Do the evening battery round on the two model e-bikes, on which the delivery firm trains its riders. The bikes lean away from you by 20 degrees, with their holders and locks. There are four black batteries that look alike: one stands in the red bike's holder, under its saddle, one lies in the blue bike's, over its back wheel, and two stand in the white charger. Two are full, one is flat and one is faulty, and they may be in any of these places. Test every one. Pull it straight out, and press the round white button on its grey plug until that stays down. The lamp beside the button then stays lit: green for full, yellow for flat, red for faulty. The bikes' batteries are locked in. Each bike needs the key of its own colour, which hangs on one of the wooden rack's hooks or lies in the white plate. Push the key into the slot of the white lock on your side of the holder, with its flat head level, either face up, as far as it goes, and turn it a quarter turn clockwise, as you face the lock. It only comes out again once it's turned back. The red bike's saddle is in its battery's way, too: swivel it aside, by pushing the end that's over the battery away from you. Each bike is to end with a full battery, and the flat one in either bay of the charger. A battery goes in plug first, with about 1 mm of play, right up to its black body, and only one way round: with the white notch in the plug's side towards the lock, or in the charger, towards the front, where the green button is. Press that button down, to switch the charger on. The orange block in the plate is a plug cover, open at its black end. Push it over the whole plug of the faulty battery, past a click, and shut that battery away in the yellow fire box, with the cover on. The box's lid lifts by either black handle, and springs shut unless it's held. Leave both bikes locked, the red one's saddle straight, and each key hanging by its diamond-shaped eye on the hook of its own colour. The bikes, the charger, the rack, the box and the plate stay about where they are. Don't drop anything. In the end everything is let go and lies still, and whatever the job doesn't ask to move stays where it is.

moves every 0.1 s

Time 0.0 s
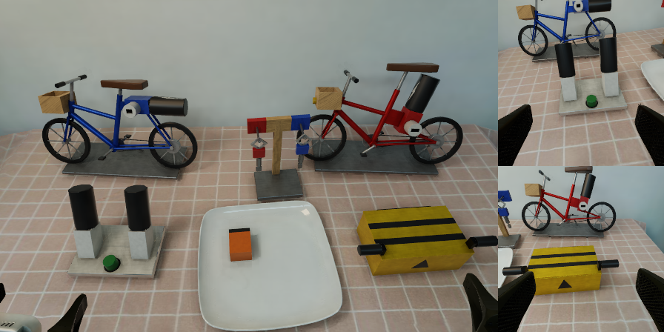C545 R579596294503528596600498498099 L432599292503536593599512493100

R500498512492500500460
R501496524484500500460
R501489533480501500460
R502483537481501500480
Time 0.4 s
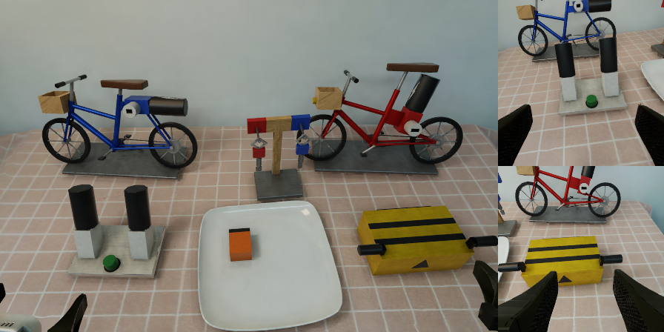C545 R579596300503546589600498498051 L432599292503536593599512493100

R502484536481500499492
R502487534480499498500
R498491523483494492500
R495493513488489488500
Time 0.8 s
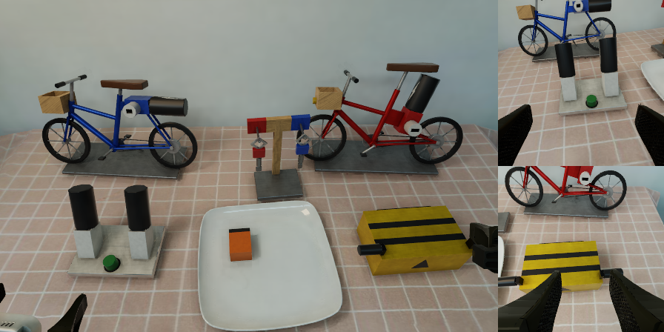C545 R579591309502563578600495501047 L432599292503536593599512493100

R493495503492485484500
R492495500495482482500
R492494499496482481500
R492494500497481481500
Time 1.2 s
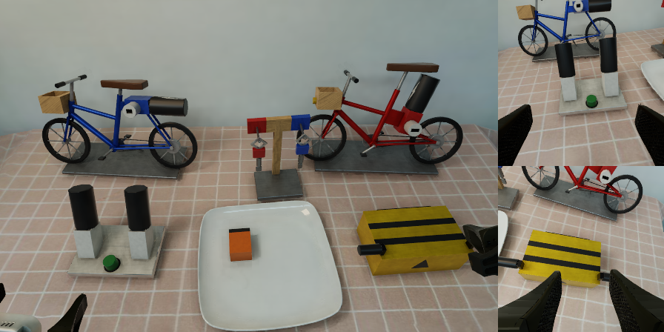C545 R576590309500567574595478520047 L432599292503536593599512493100

R492494502497481481500
R491495504498481481500
R491495505498481481500
R491495506498481481500
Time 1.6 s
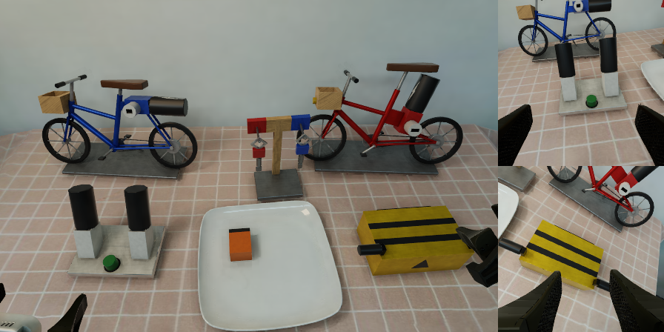C545 R573588310497569572583462540047 L432599292503536593599512493100

R491495507499481481500
R491496508499482481500
R490497509499482481500
R490497510499482481500
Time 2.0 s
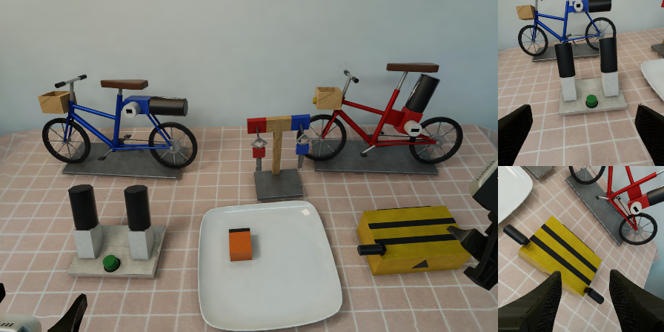C545 R569588312496571570565448556047 L432599292503536593599512493100

R490496511500481482500
R489497511500481482500
R489497511500482483500
R489498511500484484500
